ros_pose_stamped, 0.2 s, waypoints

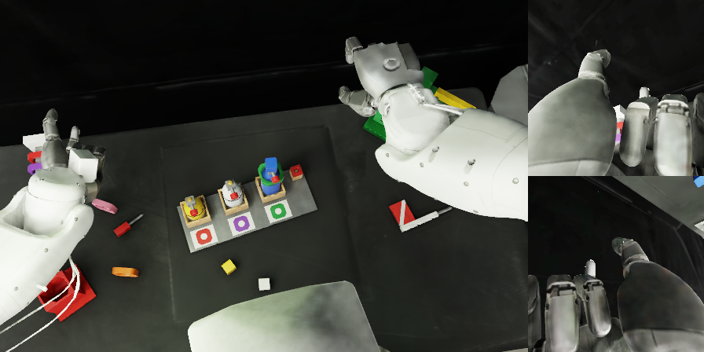R 564 -196 314, 44 6 -90, -84 36 -40, 39, tips -55 -70 201, -51 -118 200, -27 -76 100, -7 -79 93, 14 -82 84. L 609 307 227, 99 -14 3, 1 -14 -99, 66, tips -55 58 198, -53 136 199, -26 77 98, -6 78 94, 16 80 88. Camera 170 25 1028, 32 -6 -94, -18 -98 0
right_pose: {position: {x: 0.5645, y: -0.1960, z: 0.3140}, orientation: {x: -0.555, y: 0.799, z: -0.106, w: 0.203}}
right_gripper: {position: 0.0390}
right_thumb: {thumb_x: -0.0547, thumb_y: -0.0704, thumb_z: 0.2005}
right_index: {index_x: -0.0513, index_y: -0.1179, index_z: 0.1997}
right_middle: {middle_x: -0.0274, middle_y: -0.0760, middle_z: 0.0998}
right_ring: {ring_x: -0.0070, ring_y: -0.0787, ring_z: 0.0926}
right_little: {little_x: 0.0138, little_y: -0.0820, little_z: 0.0845}
left_pose: {position: {x: 0.6091, y: 0.3069, z: 0.2272}, orientation: {x: -0.492, y: 0.491, z: -0.573, w: 0.434}}
left_gripper: {position: 0.0664}
left_thumb: {thumb_x: -0.0545, thumb_y: 0.0576, thumb_z: 0.1983}
left_index: {index_x: -0.0533, index_y: 0.1358, index_z: 0.1988}
left_middle: {middle_x: -0.0258, middle_y: 0.0772, middle_z: 0.0984}
left_ring: {ring_x: -0.0055, ring_y: 0.0783, ring_z: 0.0940}
left_little: {little_x: 0.0159, little_y: 0.0805, little_z: 0.0882}

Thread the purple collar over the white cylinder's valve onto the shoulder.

right_pose: {position: {x: 0.5643, y: -0.1961, z: 0.3142}, orientation: {x: -0.554, y: 0.801, z: -0.107, w: 0.201}}
right_gripper: {position: 0.0420}
right_thumb: {thumb_x: -0.0547, thumb_y: -0.0705, thumb_z: 0.2005}
right_index: {index_x: -0.0508, index_y: -0.1168, index_z: 0.1995}
right_little: {little_x: 0.0139, little_y: -0.0819, little_z: 0.0846}
left_pose: {position: {x: 0.6030, y: 0.3078, z: 0.2213}, orientation: {x: -0.510, y: 0.484, z: -0.570, w: 0.426}}
left_gripper: {position: 0.0685}
left_thumb: {thumb_x: -0.0545, thumb_y: 0.0577, thumb_z: 0.1983}
left_index: {index_x: -0.0531, index_y: 0.1354, index_z: 0.1988}
left_middle: {middle_x: -0.0258, middle_y: 0.0772, middle_z: 0.0985}
left_little: {little_x: 0.0159, little_y: 0.0804, little_z: 0.0882}
